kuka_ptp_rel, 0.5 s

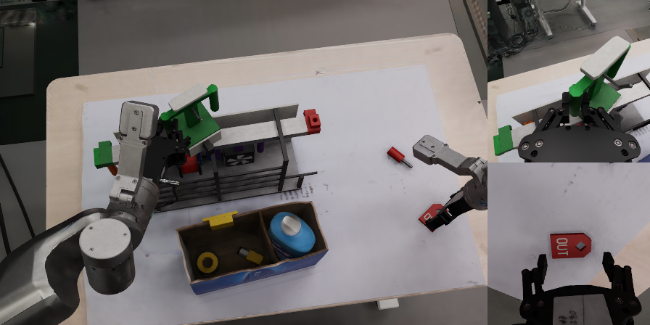R joints 53 70 -73 -82 33 55 44, 396 -442 49, 8 5 -100, 58 -82 0, 69. L joints -57 43 68 -119 -90 25 56, 526 60 297, 86 -28 -43, -31 -95 0, 14. Camera 175 -16 1030, 35 -5 -93, -13 -99 0

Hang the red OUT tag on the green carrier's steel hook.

R: PTP_REL {A1 -2.46, A2 -1.70, A3 0.05, A4 2.16, A5 1.25, A6 -2.01, A7 -2.66}
R: GRIP(69.8)
L: GRIP(0.0)
